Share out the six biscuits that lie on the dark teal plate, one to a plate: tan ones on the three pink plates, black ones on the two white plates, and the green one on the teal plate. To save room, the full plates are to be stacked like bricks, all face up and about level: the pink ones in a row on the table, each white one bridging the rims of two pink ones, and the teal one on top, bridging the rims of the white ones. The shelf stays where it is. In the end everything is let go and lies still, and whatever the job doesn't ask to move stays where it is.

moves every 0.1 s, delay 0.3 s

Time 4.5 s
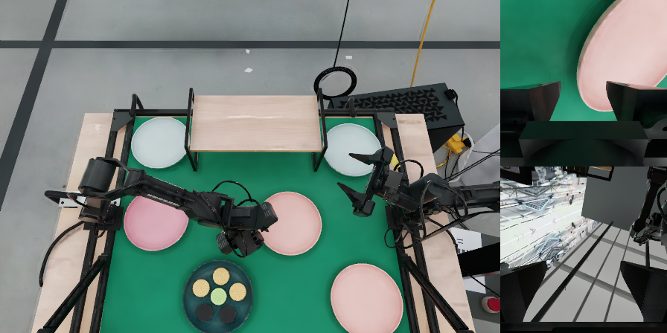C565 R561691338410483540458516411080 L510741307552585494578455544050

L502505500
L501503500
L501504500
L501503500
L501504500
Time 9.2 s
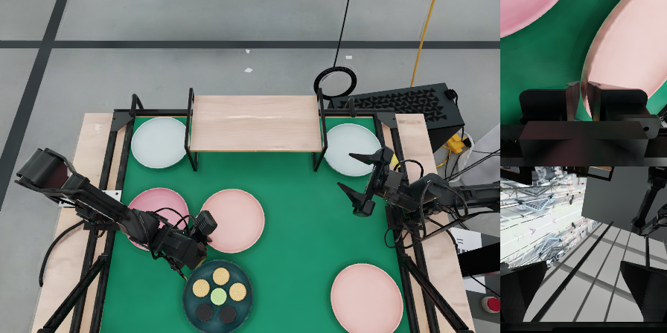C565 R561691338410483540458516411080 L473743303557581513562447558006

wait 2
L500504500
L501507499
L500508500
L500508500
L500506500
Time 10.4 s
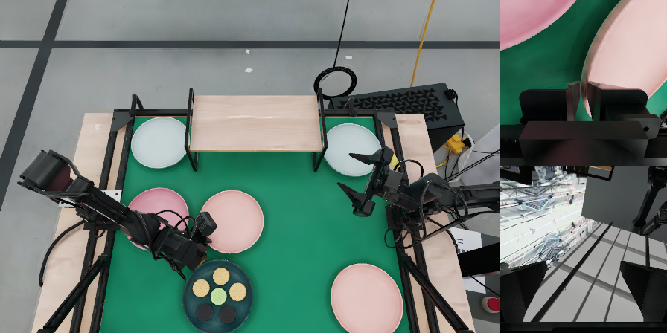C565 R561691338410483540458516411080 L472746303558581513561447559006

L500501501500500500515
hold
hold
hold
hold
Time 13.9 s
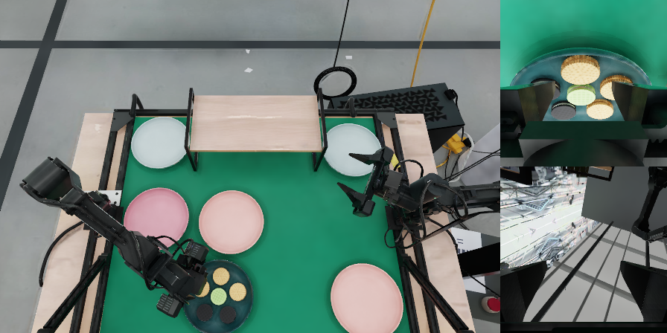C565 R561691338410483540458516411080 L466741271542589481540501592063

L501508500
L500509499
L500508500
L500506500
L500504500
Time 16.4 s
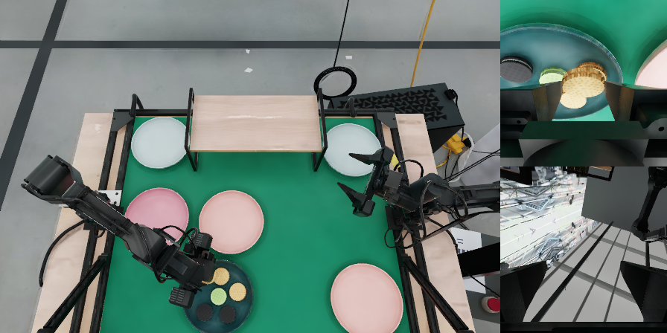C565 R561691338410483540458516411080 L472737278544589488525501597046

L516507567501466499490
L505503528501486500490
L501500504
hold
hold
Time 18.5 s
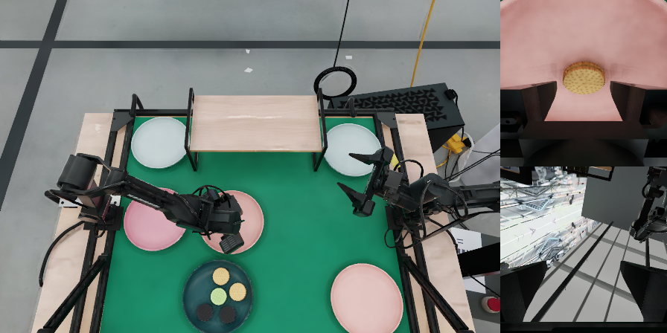C565 R561691338410483540458516411080 L488744318540589522451500587060

L493480472501486503500
L497489484501492502500
L499496495
hold
hold
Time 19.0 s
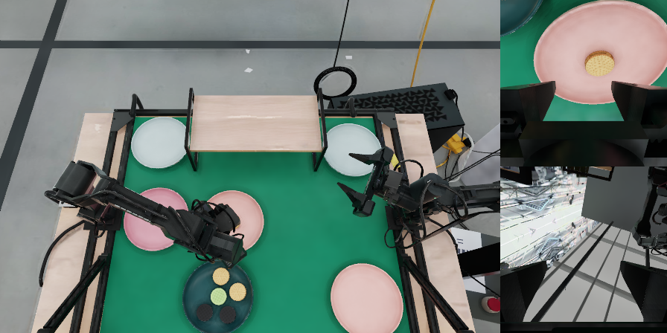C565 R561691338410483540458516411080 L486731307532590531436496577062

L500503488497500501500
L497509458489500505500
L490516421482500510500
L477521398478499516500
L464520396480497520500
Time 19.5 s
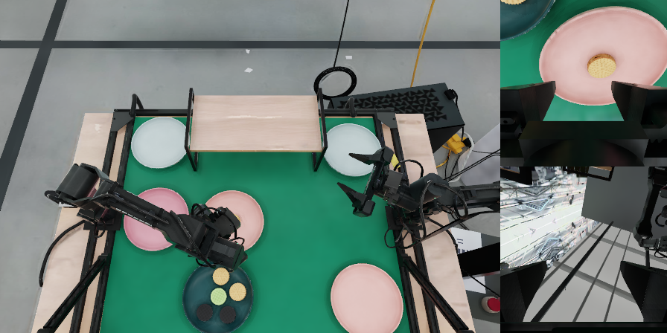C565 R561691338410483540458516411080 L485731302529591530434496575062

L460516412485496519500
L469510443491497514500
L486504477496498506500
L498501497
hold
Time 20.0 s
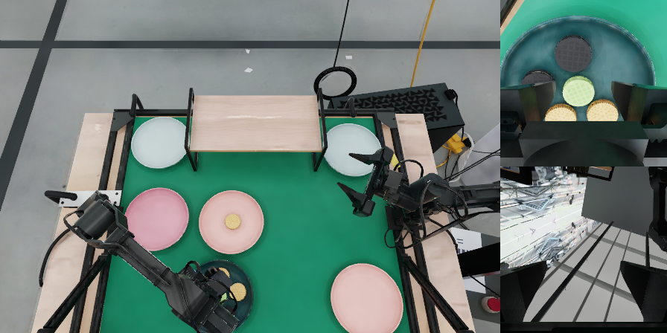C565 R561691338410483540458516411080 L471740258501600502431499572062

hold
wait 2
L500503499
L500506499
L500508499
L500509500
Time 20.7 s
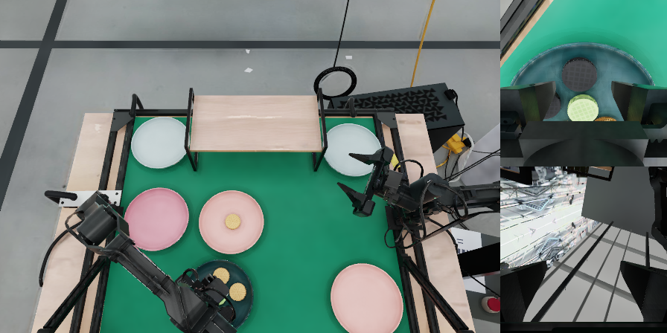C565 R561691338410483540458516411080 L469740255498600500430498571062

L500505500
L500504500
L500506500
L500507500
L500506500
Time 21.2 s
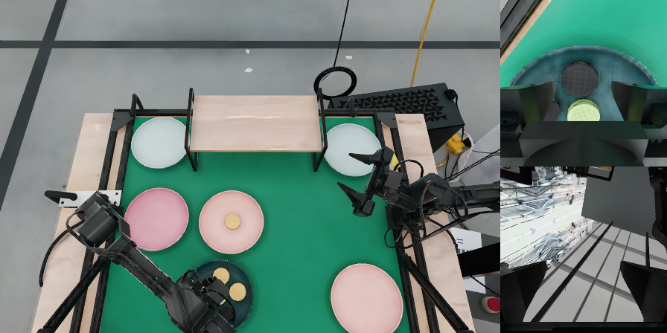C565 R561691338410483540458516411080 L469743255498600500430498572062

L500505500
L500504500
L500503500
L500501500501500500465
L500501500501500500465
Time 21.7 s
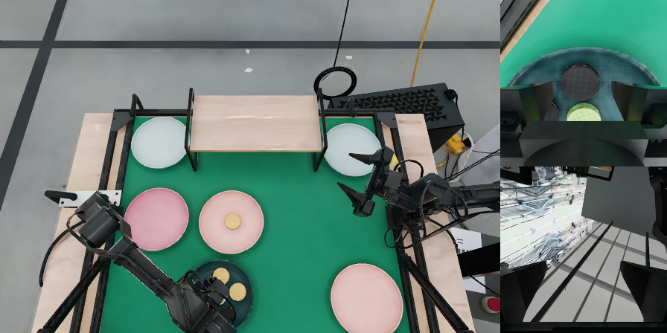C565 R561691338410483540458516411080 L469746255498600500430498572062

L500500500500500500477
L500500500500500500486
L500500500500500500486
L500500500500500500486
L500493500
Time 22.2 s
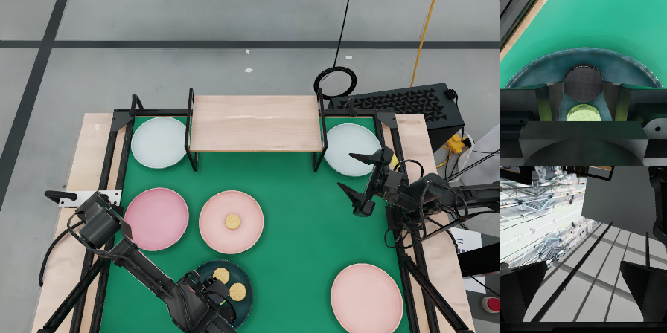C565 R561691338410483540458516411080 L469746255498600501430498572042

L500485500
L500489500
L500495500
hold
hold
hold
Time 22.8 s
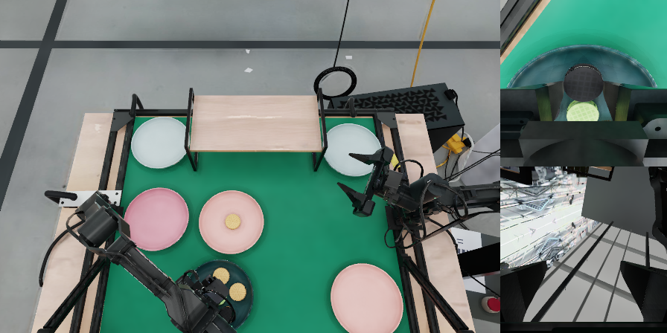C565 R561691338410483540458516411080 L469743255498600501430498572042

L501499505
L504496520501500500490
L508490542503500499490
L509486563504500499490
L504484579505500500490
L496483590506500501490
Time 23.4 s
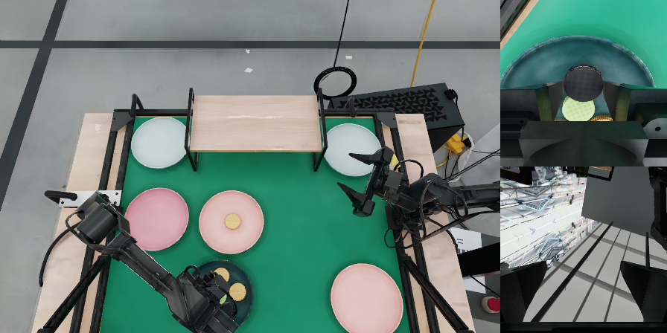C565 R561691338410483540458516411080 L469742258498600501430498571042

L484484598507500502490
L469485600507500504490
L455489597507500505490
L443493588506501506490
L434498576505501507490
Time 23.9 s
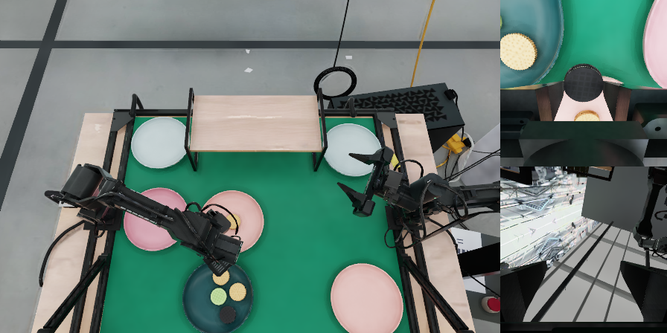C565 R561691338410483540458516411080 L468733302497599510430491571042

L429501562504500508490
L427505546503500509490
L431508532501500509490
L439509521500500508490
L450509512500500506490
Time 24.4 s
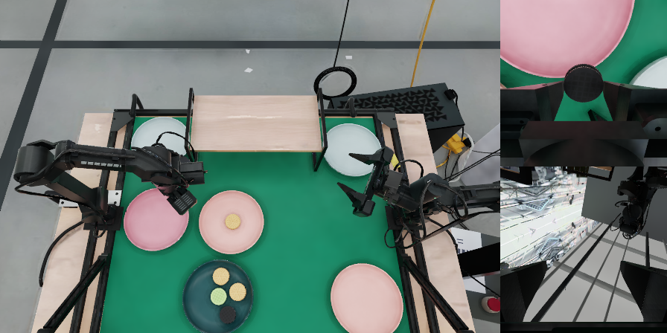C565 R561691338410483540458516411080 L438730341486597518432477570042

L463507506500500505490
L478505502500500503490
L492502501
hold
hold
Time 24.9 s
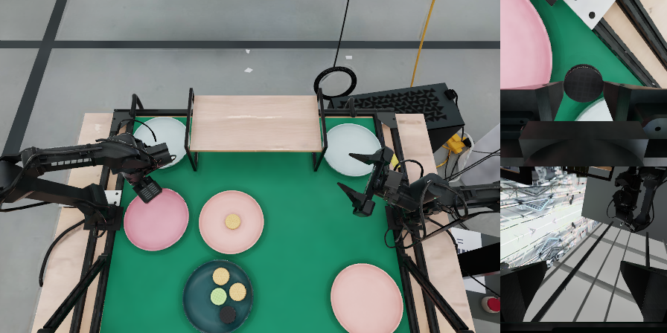C565 R561691338410483540458516411080 L413733349475595518435470570042

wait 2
L503500503498500499490
L513500511495499498490
L525502525492499495490
L532505540490499491490
L531509554490499489490
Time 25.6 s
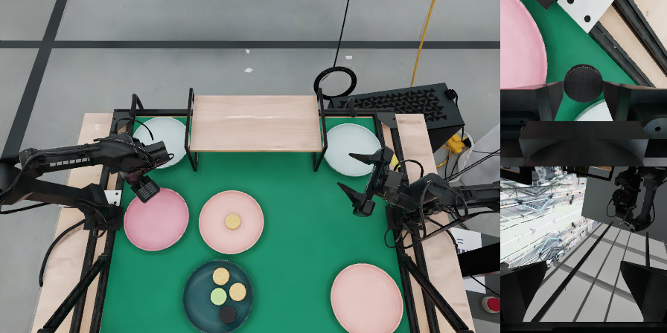C565 R561691338410483540458516411080 L412734350476596516434471570042

L525512564492500488490
L516514566495500488490
L507514557498500489490
L502510537499500493490
L500504516500500497490
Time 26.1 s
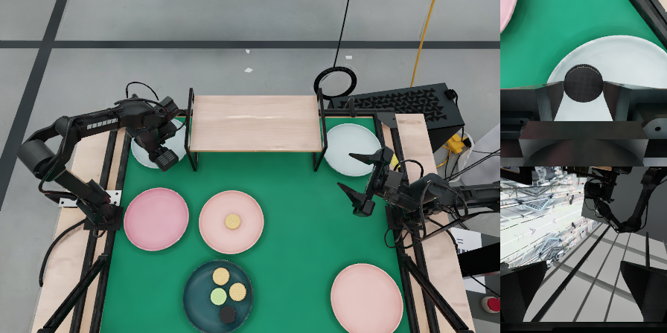C565 R561691338410483540458516411080 L426738374491600501430494571042

L501501504
hold
hold
hold
hold
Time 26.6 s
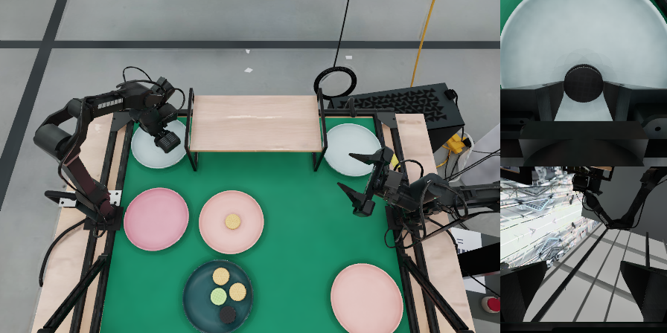C565 R561691338410483540458516411080 L427742386500600499430500571042

L500504499
L501508499499500500490
L500511499
L500511500
L500509500
L501507500
L500504500500500500517
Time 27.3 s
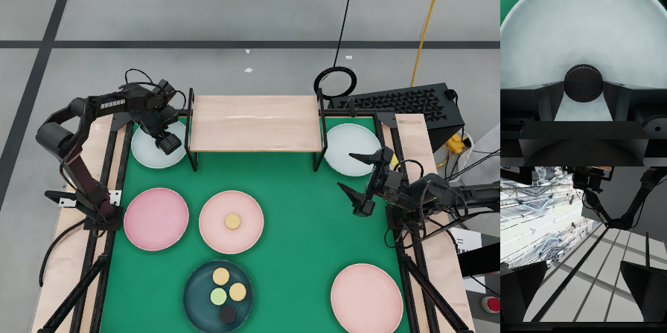C565 R561691338410483540458516411080 L427744386500600498430501571042

L500502500500500500517
L500500500500500500513
hold
L500490500
L500480500
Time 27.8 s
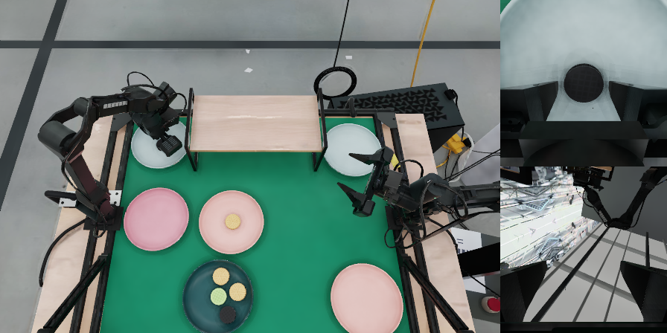C565 R561691338410483540458516411080 L427747386500600498430501572057

L500476501
L500478501
L501487501
L500495501
L500500500
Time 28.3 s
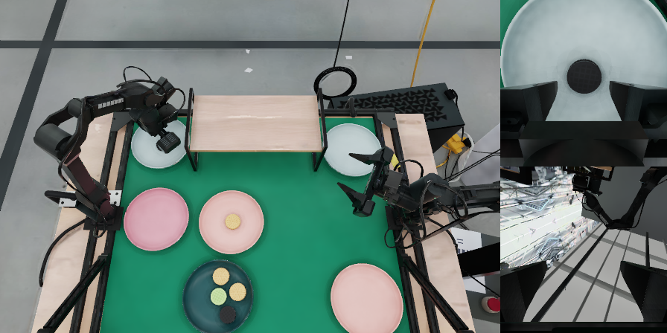C565 R561691338410483540458516411080 L427741386500600498430501572058

hold
R498502497499498499500
R493509489497493495500
R486519478493487490500
R483530466488480484500
R485539457483476478500
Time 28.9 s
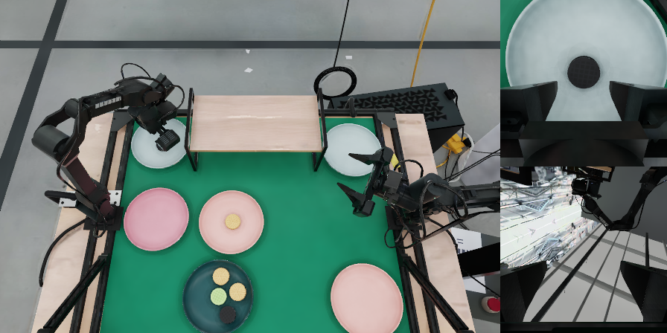C565 R561691337409484538459516410080 L427738386500600498430501571058

R492547450480474472500
R502553444477475466500
R515556443474478461500
R529555445474482457500
R541549451476487454500
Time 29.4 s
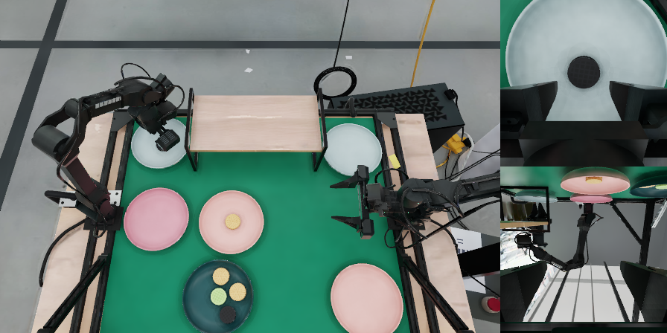C565 R555709317403524502497497400080 L427738386500600498430501571058

R548540458478491453500
R551530467482496454500
R550521473487499458500
R544512480491501464500
R533506487494502472500
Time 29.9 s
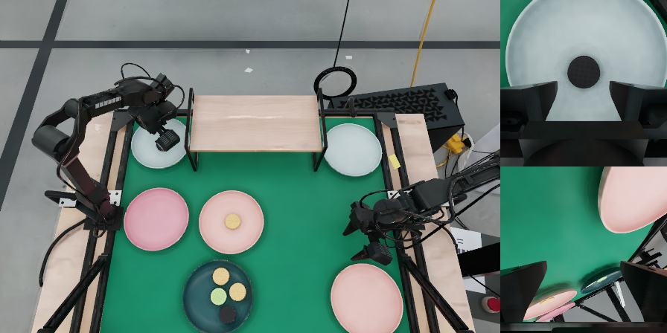C565 R571731295442573463503456410080 L427738386500600498430501571058

R520502493497501483500
R508501497499500494500
R502500499
hold
hold
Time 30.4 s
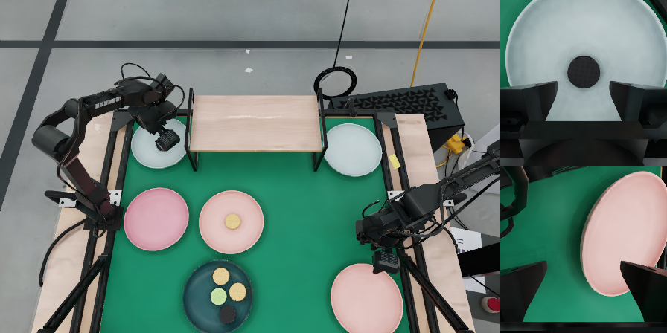C565 R590737286488586451474450418080 L427738386500600498430501571058

hold
R499501499500500500467
R498502498500500500467
R498503497500500500479
R498503497
R499503498
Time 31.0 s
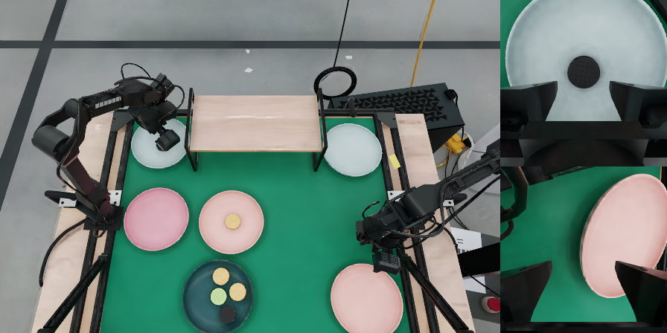C565 R590738285488586451474449418060 L427738386500600498430501571058

R499503497
R499503497500501500500
R499503498
R499504499
R500505499
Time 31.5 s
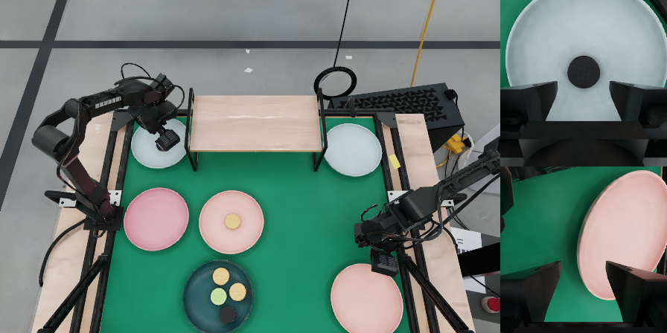C565 R589739284488586451474449418048 L427738386500600498430501571058

R500505499
R500504499
R501504499
R501505499
R500505499
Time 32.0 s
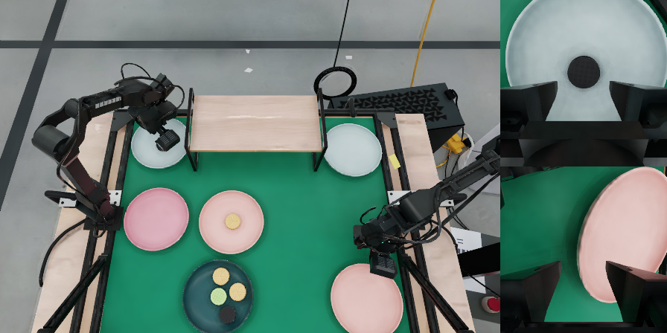C565 R588741283487586451473449418048 L427738386500600498430501571058

R500505499
R500505499
R501505499
R500505499
R500505500
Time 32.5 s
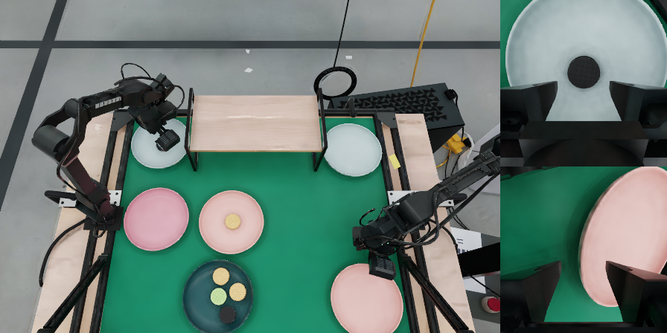C565 R588743283487586451473449418048 L427738386500600498430501571058

R500504500
R500504499
R500505499
R500505499
R500505499
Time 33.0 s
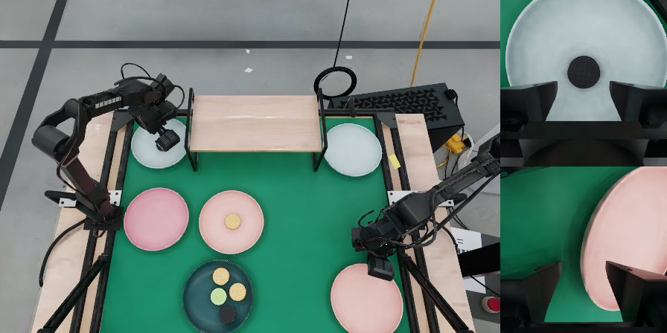C565 R588744282487586451473449418048 L427738386500600498430501571058

R500504499
R501505499
R500500500
R500500500
hold
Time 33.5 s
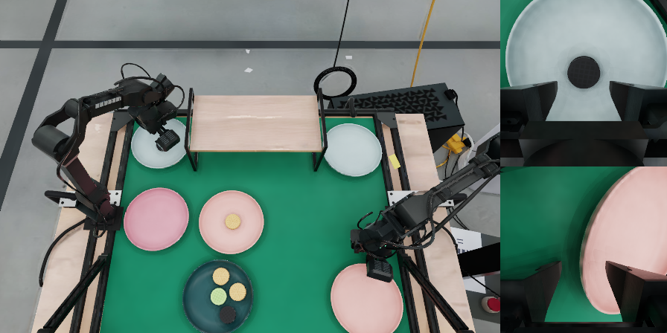C565 R588746281486586450474448418047 L427738386500600498430501571058

R501502500
R501501501
R501500502
hold
R501500500500500500460
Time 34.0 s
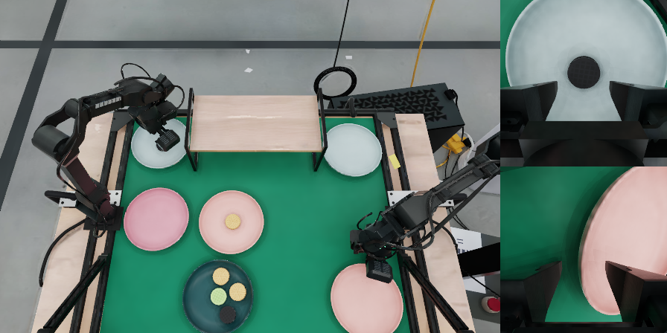C565 R587746281487586450473449418047 L427738386500600498430501571058

R501500500500500501460
R501501500500500500467
R500500500500500500486
hold
hold
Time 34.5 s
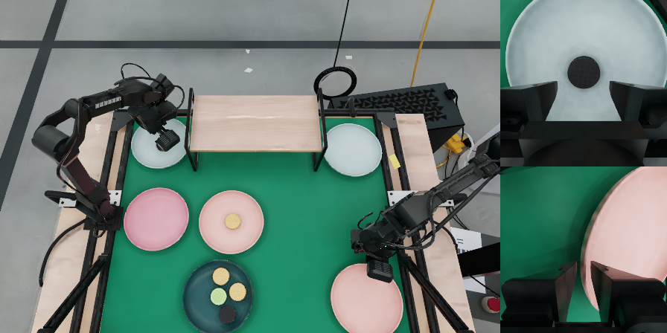C565 R588746281487586451474449418014 L427738386500600498430501571058

hold
R499491501497500501496
R498481502494501502496
R493479510494504503496
R489481518495506504496
R492490513497504502496
R498497504
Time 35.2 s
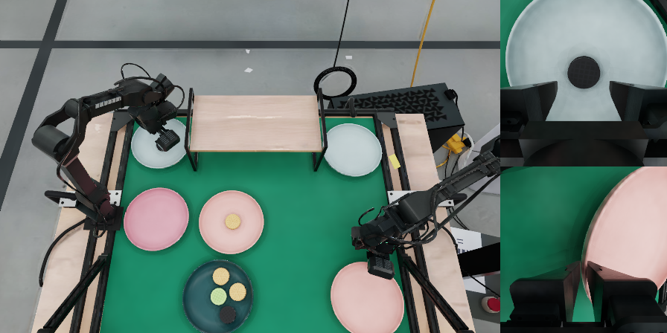C565 R587743282485584448473446420006 L427738386500600498430501571058

hold
hold
hold
R494501506501506499496
R479503522503522498496
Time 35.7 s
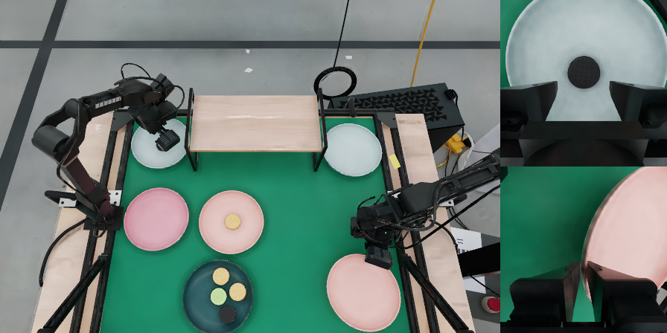C565 R585738286480581445471441424006 L427738386500600498430501571058

R464505544504541496496
R459506563504554495496
R466506572503557495496
R477504567502550497496
R489502546501533498496
R496500519500513499496
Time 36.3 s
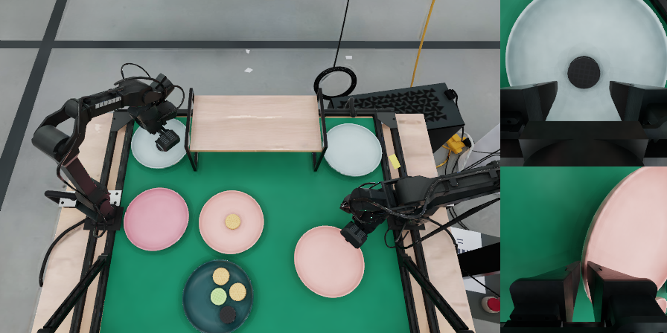C565 R572740305459585468430448451006 L427738386500600498430501571058

R500500504
hold
hold
hold
hold
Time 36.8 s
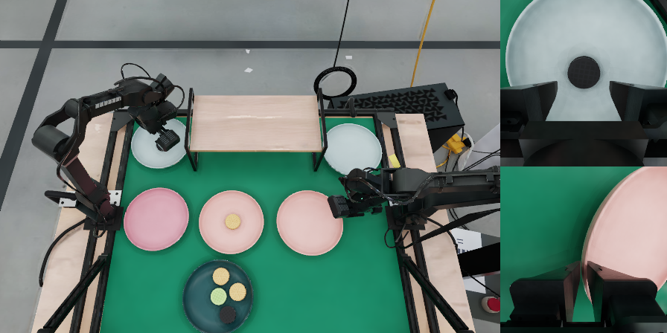C565 R567741320452587487415451481006 L427738386500600498430501571058

R498503500
R497506500
R498508499500500501496
R498507499
R499506500
R500505500
R501504500
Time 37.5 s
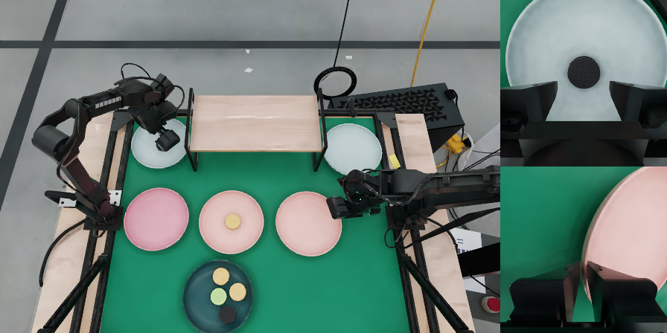C565 R566743320452586487416450481006 L427738386500600498430501571058

R500502500
R500501500500500500521
R500501500500500500521
R500501500500500500517
hold
